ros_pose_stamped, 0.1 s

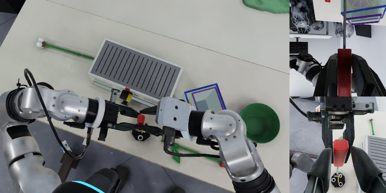R 226 19 270, -25 87 -43, 96 29 1, 26. L 222 28 240, 27 -83 -49, 95 31 1, 17. Camera 135 -28 827, 24 11 -96, 44 -90 0
right_pose: {position: {x: 0.2263, y: 0.0186, z: 0.2703}, orientation: {x: -0.502, y: -0.680, z: -0.323, w: 0.426}}
right_gripper: {position: 0.0257}
left_pose: {position: {x: 0.2215, y: 0.0281, z: 0.2401}, orientation: {x: 0.511, y: 0.697, z: -0.293, w: 0.409}}
left_gripper: {position: 0.0167}

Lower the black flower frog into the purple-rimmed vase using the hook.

right_pose: {position: {x: 0.2243, y: 0.0195, z: 0.2684}, orientation: {x: -0.501, y: -0.680, z: -0.320, w: 0.430}}
right_gripper: {position: 0.0000}
left_pose: {position: {x: 0.2219, y: 0.0283, z: 0.2400}, orientation: {x: 0.510, y: 0.698, z: -0.293, w: 0.409}}
left_gripper: {position: 0.0029}
